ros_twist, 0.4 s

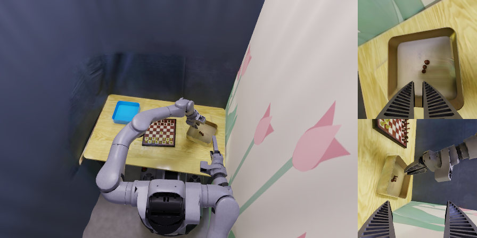R 369 -254 213, 94 2 -34, 34 2 94, 119. L 585 -178 78, 16 -29 -94, -86 43 -28, 18. Camera -187 -29 1333, 55 -1 -83, 2 -100 3

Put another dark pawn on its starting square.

right_twist: {linear: {x: 0.000, y: 0.000, z: 0.000}, angular: {x: 0.00, y: 0.00, z: 0.00}}
right_gripper: {position: 0.119}
left_twist: {linear: {x: -0.024, y: -0.046, z: -0.066}, angular: {x: 0.00, y: 0.00, z: 0.00}}
left_gripper: {position: 0.020}
